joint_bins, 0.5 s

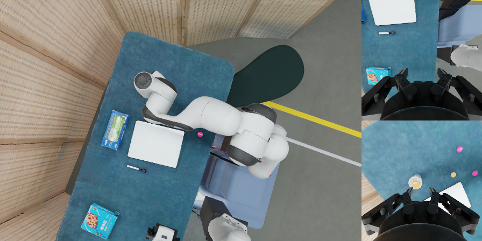R joints -5 17 -4 -113 2 129 60, 599 -345 187, 0 0 -100, -91 42 0, 48. L joints 0 -40 1 -154 0 112 45, 322 252 300, -3 -1 -100, -100 -1 3, 85. Camera 395 -194 1417, 2 -6 -100, -95 -32 0

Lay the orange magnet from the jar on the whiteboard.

128 139 127 135 129 132 132 144 128 128 128 128 128 128 128 255
